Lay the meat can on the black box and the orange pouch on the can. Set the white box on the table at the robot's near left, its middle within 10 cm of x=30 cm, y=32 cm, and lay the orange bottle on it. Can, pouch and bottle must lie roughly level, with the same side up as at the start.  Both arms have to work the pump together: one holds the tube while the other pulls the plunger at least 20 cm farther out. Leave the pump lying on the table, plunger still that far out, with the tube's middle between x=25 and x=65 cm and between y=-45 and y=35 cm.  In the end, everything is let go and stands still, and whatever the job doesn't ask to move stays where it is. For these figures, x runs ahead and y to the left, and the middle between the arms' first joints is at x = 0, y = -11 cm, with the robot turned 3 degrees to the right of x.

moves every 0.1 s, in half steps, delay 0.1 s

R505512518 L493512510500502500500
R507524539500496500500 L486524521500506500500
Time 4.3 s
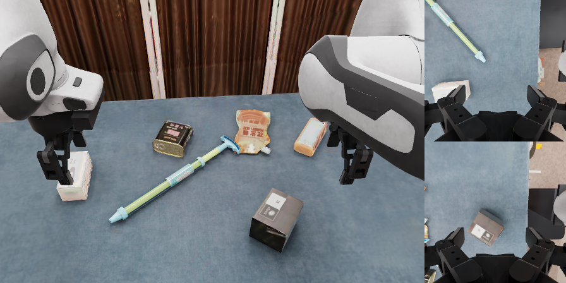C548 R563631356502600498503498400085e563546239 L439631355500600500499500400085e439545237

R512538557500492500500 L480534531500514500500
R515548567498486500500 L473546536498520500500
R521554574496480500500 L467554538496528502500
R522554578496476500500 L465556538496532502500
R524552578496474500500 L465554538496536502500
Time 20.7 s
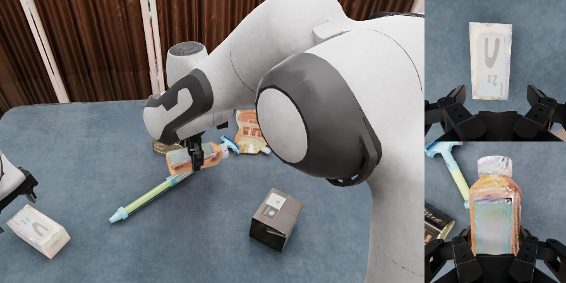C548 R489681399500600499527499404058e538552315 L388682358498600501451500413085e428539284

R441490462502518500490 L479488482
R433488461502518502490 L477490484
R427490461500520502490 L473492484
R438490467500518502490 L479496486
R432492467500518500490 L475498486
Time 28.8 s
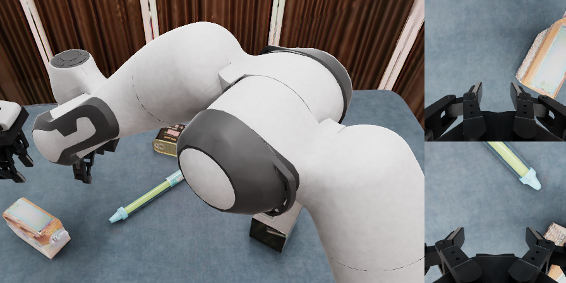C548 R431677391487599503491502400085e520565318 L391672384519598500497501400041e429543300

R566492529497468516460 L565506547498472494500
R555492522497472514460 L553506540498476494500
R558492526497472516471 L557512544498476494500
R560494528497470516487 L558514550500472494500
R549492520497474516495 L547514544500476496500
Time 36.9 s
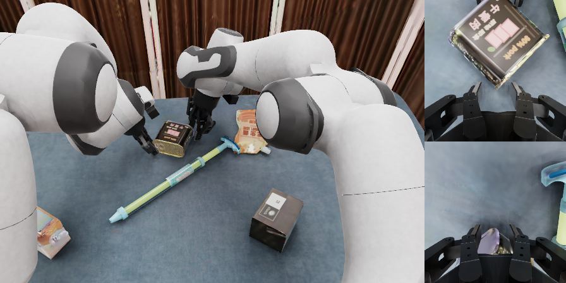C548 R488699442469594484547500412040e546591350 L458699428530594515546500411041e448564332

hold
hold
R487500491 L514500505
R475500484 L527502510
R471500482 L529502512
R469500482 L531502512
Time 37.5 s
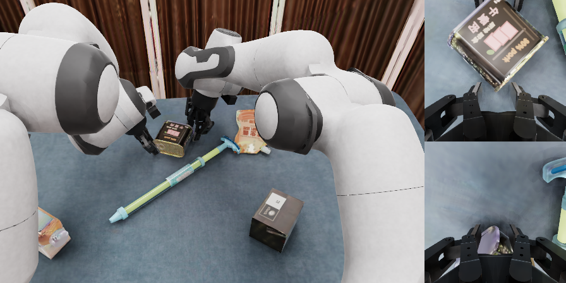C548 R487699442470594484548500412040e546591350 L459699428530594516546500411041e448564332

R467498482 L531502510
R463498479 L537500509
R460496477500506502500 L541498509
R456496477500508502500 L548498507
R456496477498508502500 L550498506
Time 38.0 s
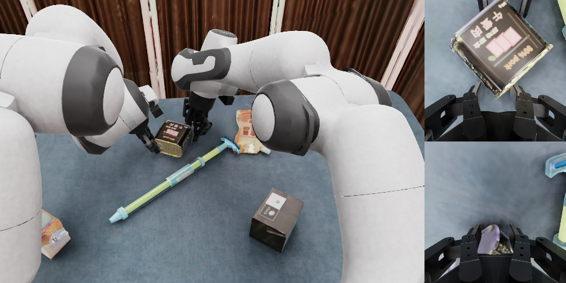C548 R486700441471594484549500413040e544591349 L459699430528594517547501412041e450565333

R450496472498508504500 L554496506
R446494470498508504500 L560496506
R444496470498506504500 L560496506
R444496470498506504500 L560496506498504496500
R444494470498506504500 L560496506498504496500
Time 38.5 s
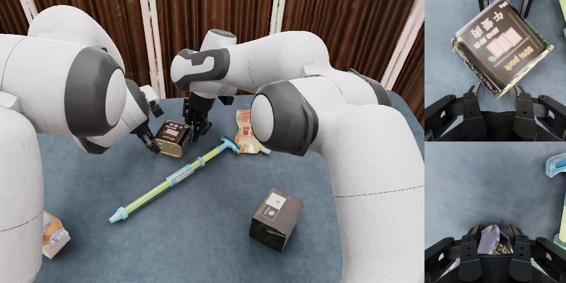C548 R486700441472595484549500413040e544591349 L459699430528595517548502412041e450565332

R444494470498508504500 L560496506498504494500
R446496470498508506500 L560496506498504494500
R446496470498508506500 L560496506498504494500
R446494470498508506500 L560496506498504494500
R446494470498508506500 L560496506498504494500
R446496470498508506500 L560496506498504494500
R442478474495506508500 L557476510498504494500
R439460478495506510500 L555454514501504492500
R439442478493506510500 L557434514501504490500
R440424476493506512500 L557416514501506490500
R440414472491506511500 L558406508499506490500
R440410466491504511500 L558402502497506490500
R441428462489504511500 L558420496497506492500
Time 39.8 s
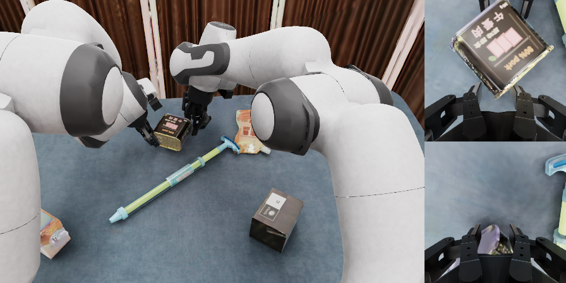C548 R486692444472595486548502412040e544589349 L459692433529594519548503412041e449563331

R441448458489504511500 L559440494496504494500
R441466456489504511500 L559458490496504494500
R441476454487504511500 L557468488494504496500
R439478451487504511500 L557470488494504496500
R439478453487504511500 L557470488494504496500
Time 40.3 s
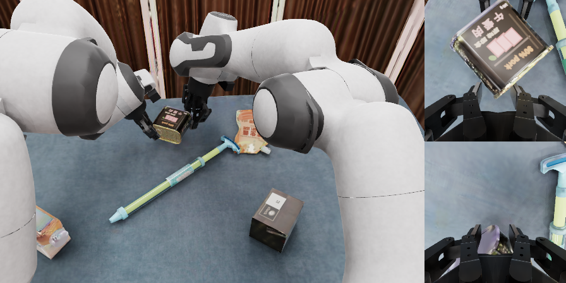C548 R486689444472595487548502412040e545586347 L459688434530594519547503412041e449561328

R439478453487504511500 L557470488496504496500
R439478453489504511500 L557470488496504494500
R448452444489504511500 L566444479496504496500
R457426435489504511500 L574418469496504496500
R472420420489504511500 L586410454496506496500
R483420407487506511500 L597412441496506494500
R488432393487506511500 L601426429494508494500
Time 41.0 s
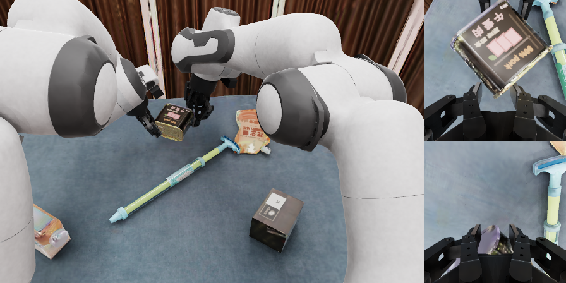C548 R490683442473595487548502412040e547581345 L463682432529594519548503412041e450558325

R488444387489508513500 L600440423494510496500
R486452387491510513500 L598450423494512496500
R486458391493510514500 L596454425496514496500
R486458393495510514500 L594454427496512498500
R486458395495510516500 L596454427498512498500
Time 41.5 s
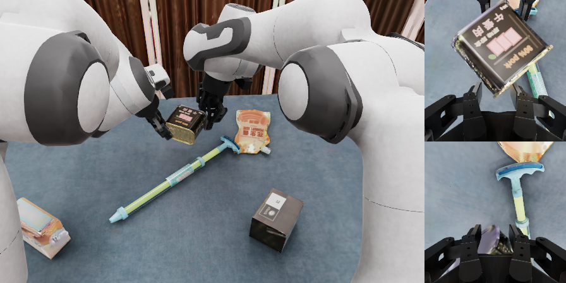C548 R499678432474595485544498410040e551568338 L472677422531593517544501410041e451552317

R487456397497508516500 L596452427498512498500
R489456399497508514500 L596452427498512498500
R489456399497508514500 L596452427498512498500
R489456401497508514500 L594454427500512498500
R487458401499508514500 L594454427500512498500
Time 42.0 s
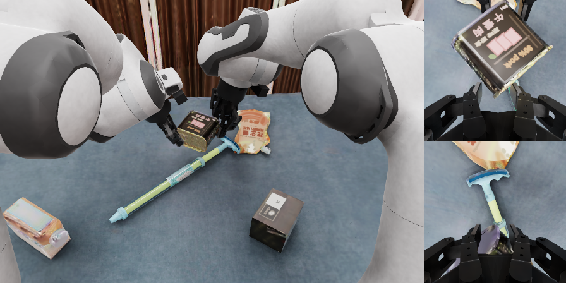C548 R508675421472595486539498408040e555559329 L481674413533593514540500408041e451548310

R487458401499508514500 L592456426500512500500
R489460401499510512500 L592456426500512500500
R489458403499510512500 L592456426500512500500
R489458405499510512500 L592456426500512500500
R489460405499508512500 L592456426500512500500
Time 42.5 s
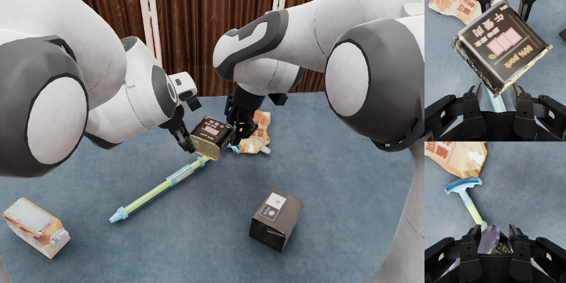C548 R517672411471595487535498406040e558551319 L490670405533593513535500406041e451545304

R489460405499508512500 L590456426500512500500
R489462407499508510500 L590458426500512500500
R491464407501508510500 L590460426502512500500
R491466407501508510500 L590462426502512500500
R493468407501508510500 L590464424502512500500
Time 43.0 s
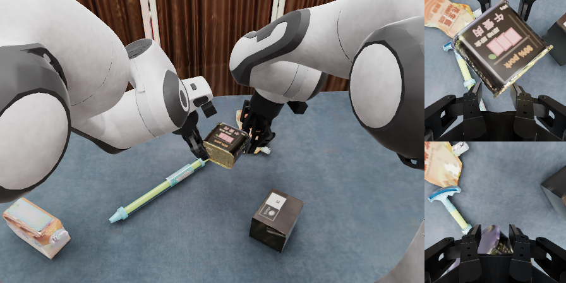C548 R527668401470595488531498405040e560545309 L499667396534593511531500405041e450542298

R493470407499508510500 L592464422502512500500
R495472409499506510500 L592466422502510500500
R495474409499504510500 L590468422502508500500
R495478409499504510500 L590470422502506500500
R495480409499502510500 L590472420
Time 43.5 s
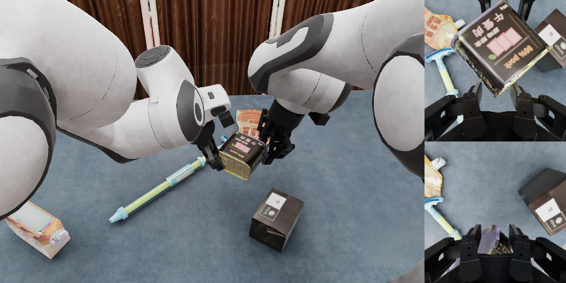C548 R536666391470595489528498404040e561541298 L508665386534593510528500404041e450541293

R495482409499502510500 L590472420
R495482409499502510500 L590472420
R495482409499502510500 L590472420
R497482410499502510500 L588470422
R494486411499502512500 L588472422504504498500
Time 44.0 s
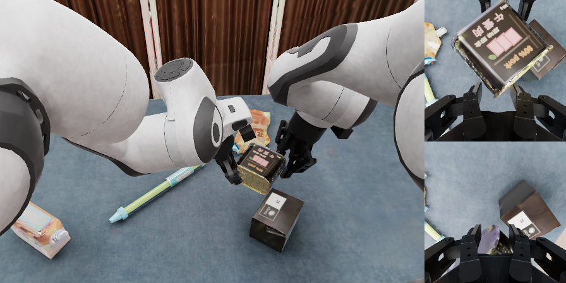C548 R546666380470595490528499404040e562539289 L518666376534594509528499404041e451540290

R494488411497502512500 L588476424504504498500
R492500413497502512500 L586486426504504498500
R490512417497502512500 L583498430504504498500
R481526426497502510500 L575512439504504498500
R474536438497502510500 L566522453504504498500
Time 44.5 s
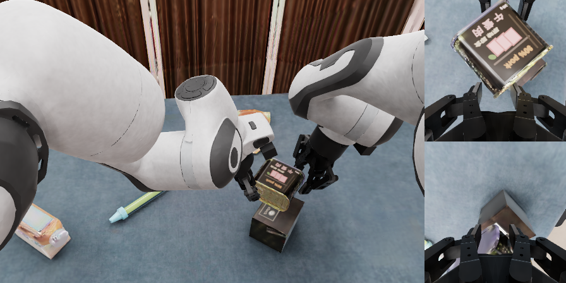C548 R555668370469595489528498404040e562538283 L527668366534594509528499404041e453540288

R467536452499502508500 L561522466504504498500
R463532461499502508500 L554522476
R458530469499502508500 L551520484
R456526473497502510500 L549514488
R456526475497502510500 L547510489
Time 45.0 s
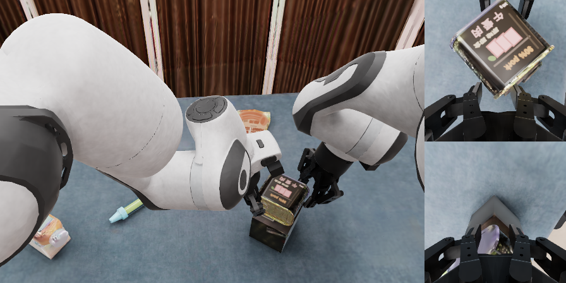C548 R556674367469595491528500404040e562538283 L529674362532594509528500404041e456541290

R456524477497502508500 L547506491502504496500
R456524477497502508500 L549502492502504496500
R456524477498504506500 L549502494502504496500
R456522477498504506500 L549502494502504496500
R456520477498504506500 L549500494502504496500
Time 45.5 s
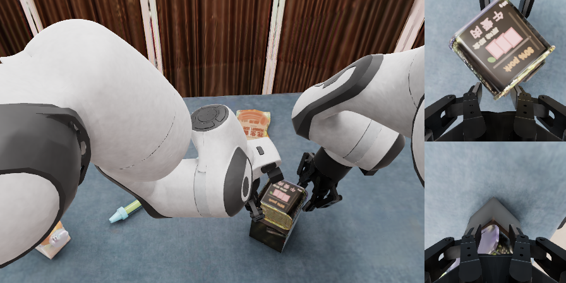C548 R556677366469595491528500404040e563538285 L529677362532594510528500404041e458542292

R456516477498502506500 L549498494502506496500
R456514477496502506500 L549498494500506496500
R456514477496502506500 L549498494500506496500
R456514477496502506500 L549498494500506496500
R456514477496502506500 L549498494500506496500
R456514477496502506500 L549498494500506496500
R456514477496502506500 L549498494500506496500
R481508491498502506500 L520498495
R506500502498504504500 L494498500500504498500
R516498505 L482496495
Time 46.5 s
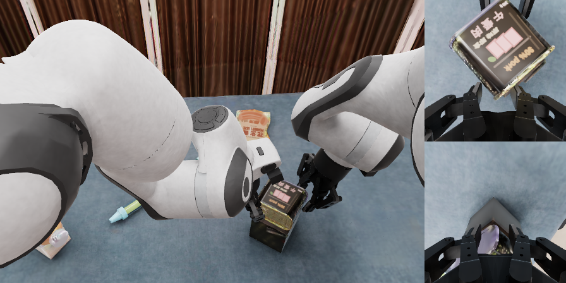C548 R556677366469595491528500404040e563538285 L529678362532594510528500404041e458542292

R527496508 L471492492
R524460502 L471448492
R518424497 L473404490
R506412504496496502500 L461386491
R497410512498494500500 L446380496500500502500
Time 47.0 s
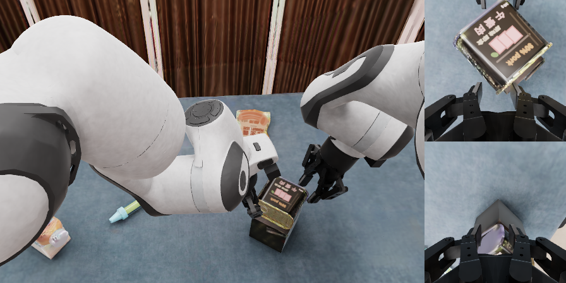C548 R559671370467594491528501404040e563538285 L528673363533594509527500404041e455541290

R491432519498484496500 L424416498500496506500
R488458523499474492500 L410456499497492512500
R484484527499464490500 L408492499497490514500
R480502531497456492500 L414512498495490516500
R480516533497450492500 L420520498495490516500
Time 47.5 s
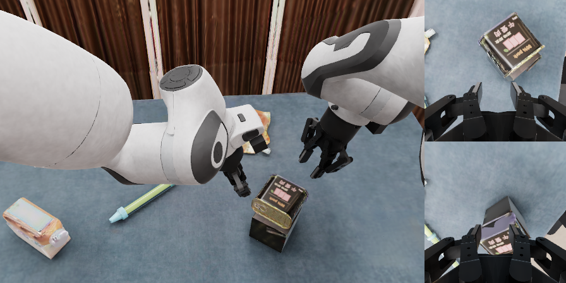C548 R558658378473596489545503411040e563538283 L517661367532594510532499405041e446538280

R483524537496448494500 L424520498495490516500
R485528539498448494500 L426520501497490516500
R485530537498448494500 L426520503497490516500
R485530535498450494500 L428522503495490516500
R485530535500450494500 L428526503495490516500
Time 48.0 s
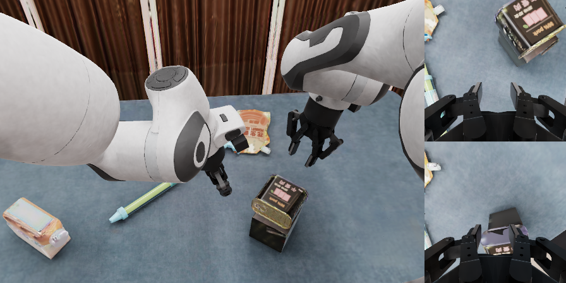C548 R555661387482597484572502430040e563539293 L507664369526596510538499408041e445538281

R485530535500450494500 L430528503495490516500
R485532535502448494500 L430532503495490516500
R485534535504448496505 L431534505493490516520
R487538537504448496505 L431534505493488516520
R487540537506450496505 L431534507493488516518
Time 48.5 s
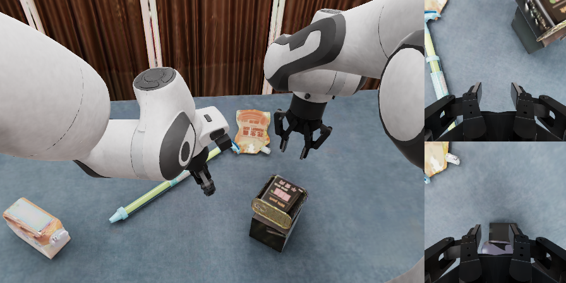C548 R553665394491598482589501455042e563542302 L498668372521597510544499410048e445538282

R487540537506450496500 L431534507493490516506
R487540537506450498500 L431532507493490516500
R485540535506448498500 L433532507493490516500
R487540535506448498500 L435530507493490514500
R487540537508450499500 L435530509493490514500
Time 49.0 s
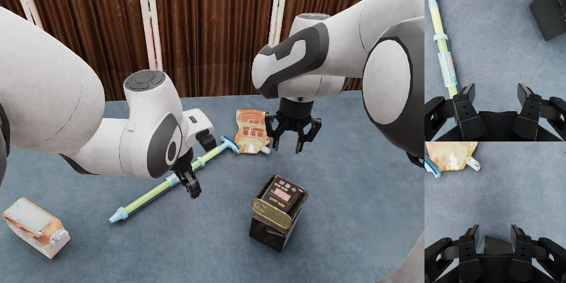C548 R551671402498599486600500490045e563546311 L487674374515599508551499414060e445539287

R485540537508450501500 L435530511493490514500
R485538537508450501500 L437530511493488514500
R485538535508450501500 L439530514493488514500
R485538537508450501500 L439530516493490514500
R485538537508448503500 L439530516493490514500
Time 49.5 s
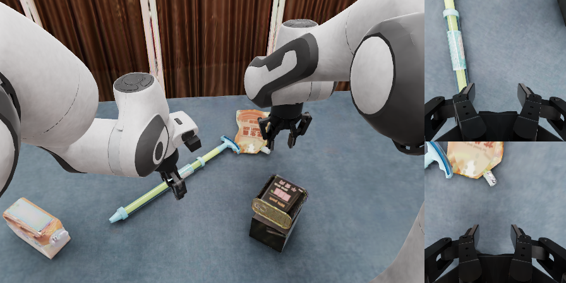C548 R549677410502600491598500520045e563549317 L478678376511599506557499418060e445540290

R485538537506448502500 L439530516493490514500
R485538537506450504500 L439530516493490514500
R485538537506450504500 L439530516493490514500
R487536537506452506500 L441530516493490514500
R489534535506458506500 L443528514493492512500
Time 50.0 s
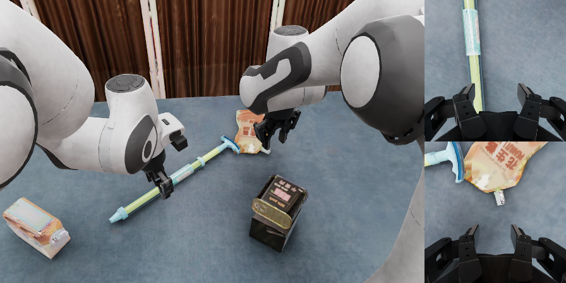C548 R546683418502600497584500554045e563553324 L468683380505600503563499422060e445541296

R492530529506466504500 L451524512493494512500
R494526526504476504500 L457522509493496510500
R493522520502484502500 L463520507495498508500
R493518516502490502500 L468518504495498508500
R493516514502492502500 L470516502495500508500
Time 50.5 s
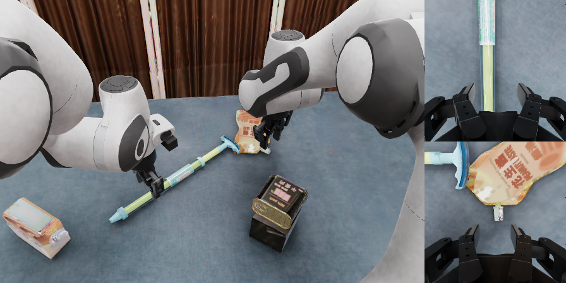C548 R545687423501600499575500567045e564557328 L462687382503600501566499425060e445543301

R493514512502494502500 L472514504497502508500
R493514512502494502500 L472514504498502506500
R495514510500494504500 L472512504498502506500
R496512506 L476510502498502506500
R498510502 L480506503500504506500
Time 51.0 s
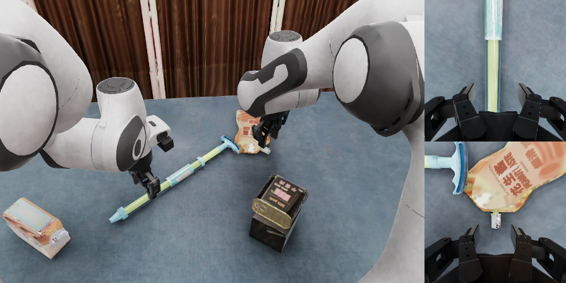C548 R544689425501600500572499569045e564559330 L460689382502600500567499426060e445544303

R498506498 L484504501500504506500
R498504496 L486504501500504506500
R498502496 L486504501500504506500
R500502496 L486504499500504506500
L488502499
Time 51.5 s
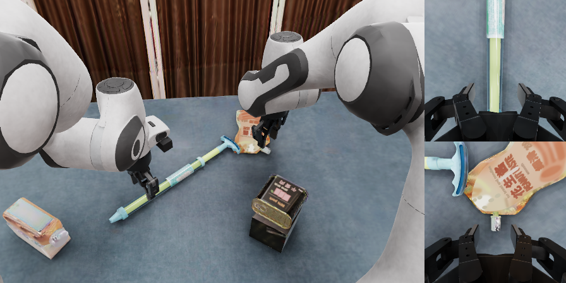C548 R543689426499600499572501570045e565560331 L458689383501600500566499425060e445544303

L494502500
hold
hold
L504500498
L504500498
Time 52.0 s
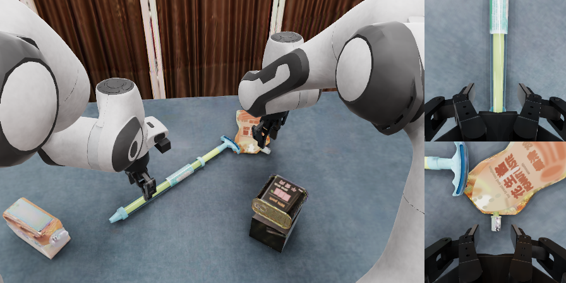C548 R543690426499600499572501570045e566560331 L457690383499600500566500425060e445544304

hold
hold
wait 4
R502516500
R502530498
R504542498
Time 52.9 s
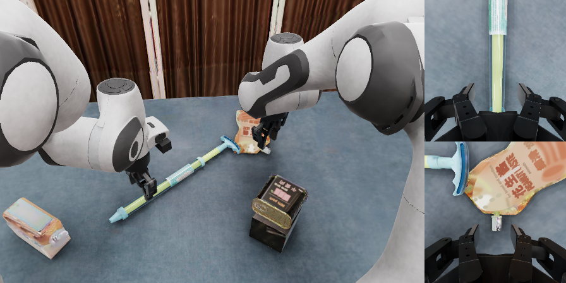C548 R543690425499600499571501570045e566560332 L457690383499600500566500425060e445544304

R504538500
R504536504
R504530506
R504526506
R503524508
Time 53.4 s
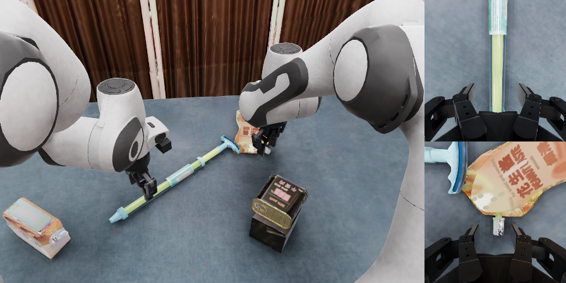C548 R544697424499600499571501571045e566563334 L457690383499600500566500425060e445544304

R503524508
R503524508
R503524508
R503520508
R501514510
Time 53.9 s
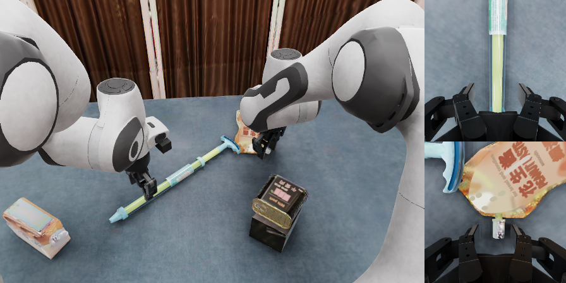C548 R544700424499600499571502571045e566564335 L457690383499600500566500425060e445544304

R501508510
R501504510
R501504510
R501504510
R501504510
R499504510
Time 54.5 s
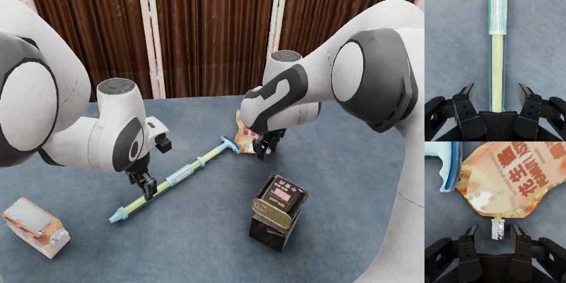C548 R545701424499600499571501570045e566565336 L457690383499600500566500425060e445544304

R497504508
R498502504
hold
hold
hold
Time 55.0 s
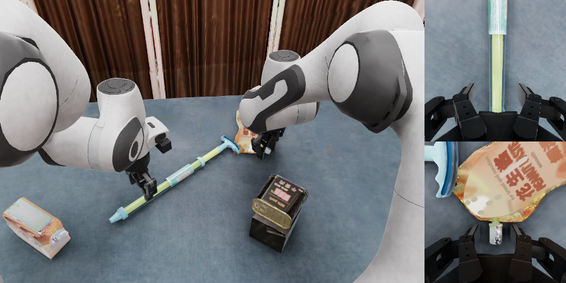C548 R544701426499600500572501570045e566566337 L457690383499600500566500425060e445544304

hold
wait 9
R500498500500500500460
R500498500502500500460
R500498498502500500460
R500498498500500500472
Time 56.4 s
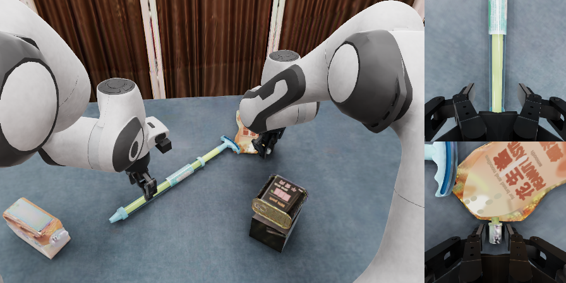C548 R544701425500600499572501570016e566566337 L457690383499600500566500425060e445544304

R500498498500500500484
R500498498500500500484
R500498498500500500484
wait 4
R510498507
R517498513
R526494522
R532492528
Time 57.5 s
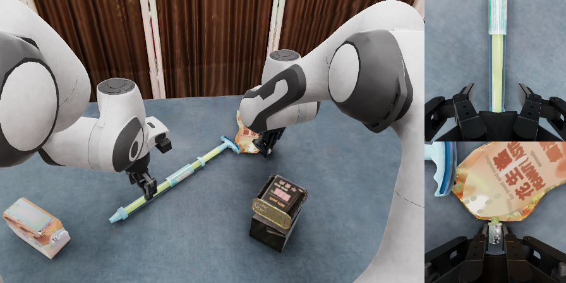C548 R545701426500600499572501569016e566565337 L457690383499600500566500425060e445544304

R530488528
R526484530
R514466525
R507450519
R501434514
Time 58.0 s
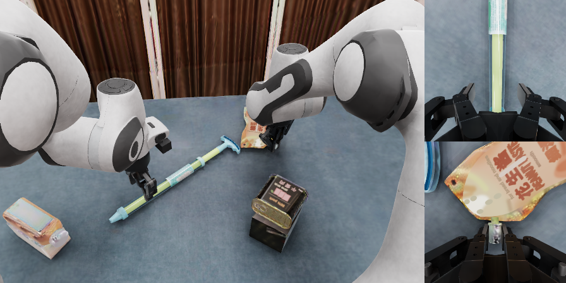C548 R550697429501600499573500568016e567564335 L457690383499600500566500425060e445544304

R497424510
R495420508
R494420506502496504490
R494424504502496506490
R492426501499496508490
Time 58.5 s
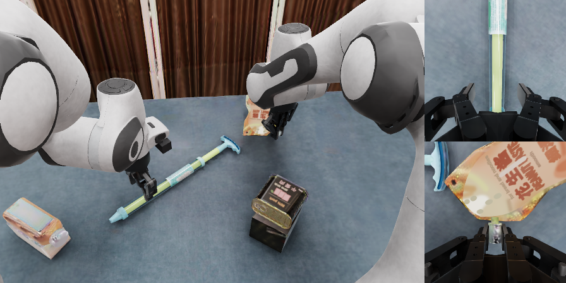C548 R551683430504600500573497568016e567559331 L457690383499600500566500425060e445544304

R492448499499496508490
R490470499499496508490
R490488501499496510490
R488500499497496510490
R488502499497498510490
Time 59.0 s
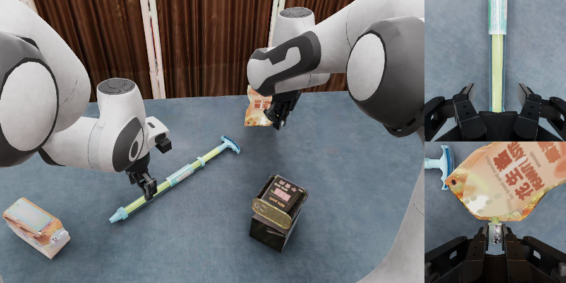C548 R551677430504600501573497568016e567556327 L457690383499600500566500425060e445544304

R488502499497498510490
R490502501499498508490
R494502504
R496502504
R498502504
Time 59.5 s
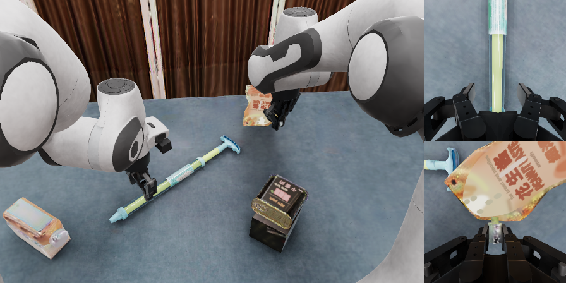C548 R550677430500600500572500569016e567556327 L457690383499600500566500425060e445544304

R498502504
R498502504
R498502504
R500502504
R500502504
R500500504
R500500504
R500500504
R500500504
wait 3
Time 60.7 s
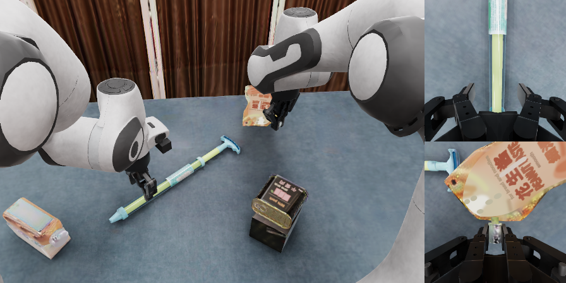C548 R550677430500600500572500569016e567556327 L457690383499600500566500425060e445544304

hold
R500478502
R500454502
R500434500
R501418492
R499410480
R498410470
R493418455496506498490
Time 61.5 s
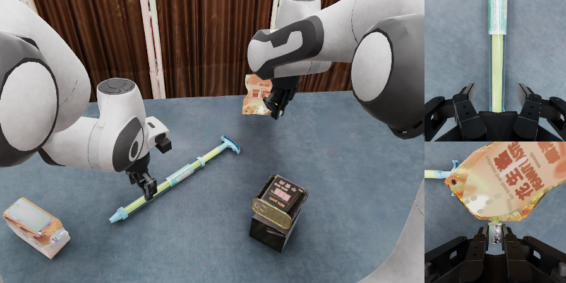C548 R549666432499600502573500569016e567554324 L457690383499600500566500425060e445544304

R488428443496512498490
R481446428496528498490
R478462416496540498490
R477478408496550496490
R477486404496554496490
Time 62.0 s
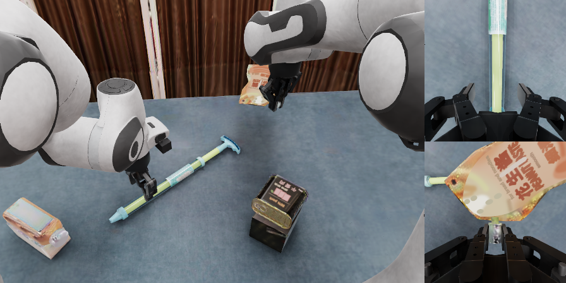C548 R545657425498600501582501557016e564548316 L457690383499600500566500425060e445544304

R477490406496556496490
R476490410498556496490
R476490414500556496490
R476492416502556496490
R476492414502556496490
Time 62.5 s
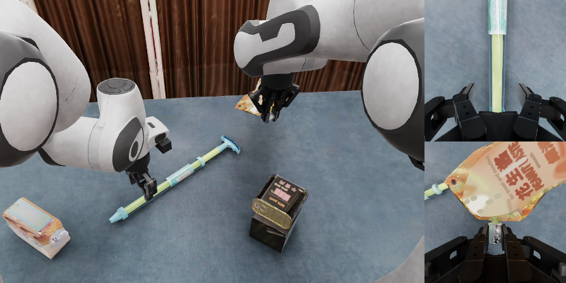C548 R539656413498600499597502526016e561544307 L457690383499600500566500425060e445544304

R476492414502556496490
R478490414502556496490
R478490414502556496490
R478490416502556496490
R480492416502556496490
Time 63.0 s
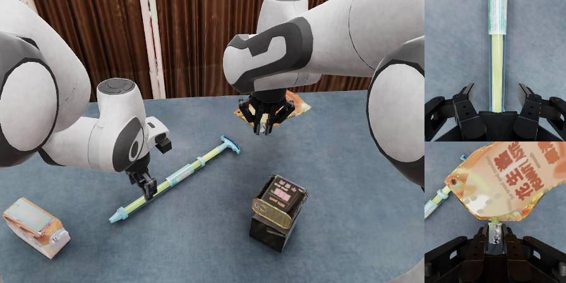C548 R533656402498600499600502492016e559541298 L457690383499600500566500425060e445544304

R480492416502556496490
R480492416502556496490
R480492416502556496490
R480492416502556494490
R480492416502556494490
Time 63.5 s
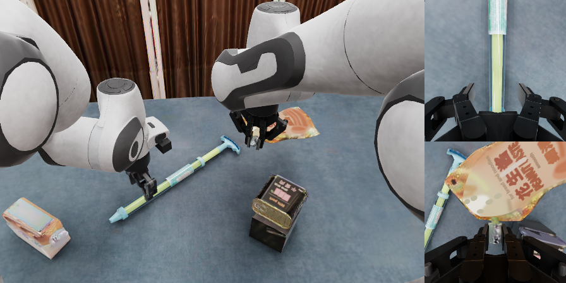C548 R527656390498600499591502460016e557539289 L457690383499600500566500425060e445544304

R480494416502556496490
R482494416504556496490
R484494417504556496490
R486494417504556494490
R486496419502556494490
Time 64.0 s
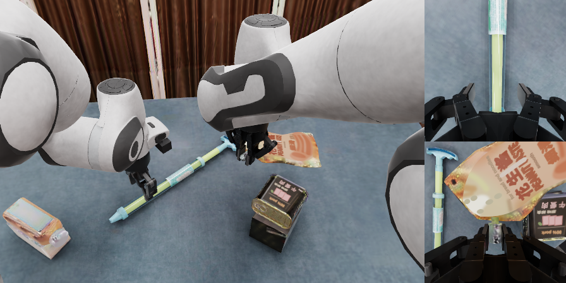C548 R521656379497600499573501431016e555538279 L457690383499600500566500425060e445544304

R484502419502552494490
R484508417502550494490
R489520425504538494490
R495528435504526494490
R500530446504516496490
